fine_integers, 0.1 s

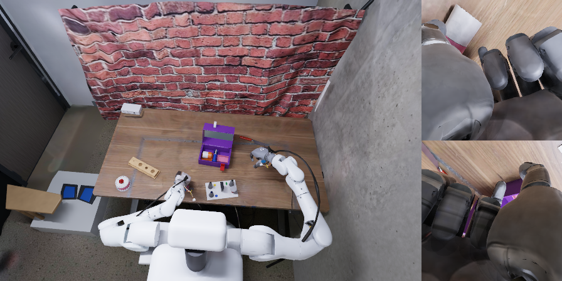R 522 -265 177, 0 0 -100, -98 -22 -1, 26, tips -60 -146 233, -56 -179 233, -28 -144 134, -8 -148 132, 10 -153 129. L 391 153 45, -2 37 -93, 100 6 0, 53, tips -73 135 220, -72 198 220, -32 146 135, -10 144 129, 6 152 117. Camera -191 -40 1440, 56 3 -83, 8 -100 2
52164,-26528,17699,-24476,19589,-13,2626,-5988,-14588,23325,-5599,-17900,23322,-2838,-14444,13384,-814,-14827,13224,1035,-15316,12937,39075,15258,4526,-19469,-20648,-3805,5264,-7261,13492,22005,-7232,19800,22040,-3239,14566,13453,-1022,14393,12914,591,15162,11714

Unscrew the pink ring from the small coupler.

52169,-26526,17697,-24472,19583,-29,2929,-5961,-14662,23307,-5595,-17887,23319,-2838,-14445,13384,-814,-14827,13224,1035,-15316,12937,38895,15812,3549,-19310,-20764,-3681,5535,-7259,13502,22004,-7225,19784,22039,-3240,14569,13444,-1021,14391,12920,591,15162,11714
